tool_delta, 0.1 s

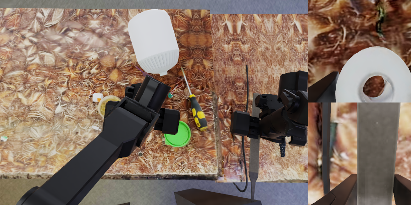R 297 645 129, 0 100 0, 98 1 -19, 21. L -26 611 180, 6 91 41, 99 0 -15, 46. Camera 636, 0 94 33, 100 0 0

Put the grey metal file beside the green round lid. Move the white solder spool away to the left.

R500500500500500500479 L501501498500500500492
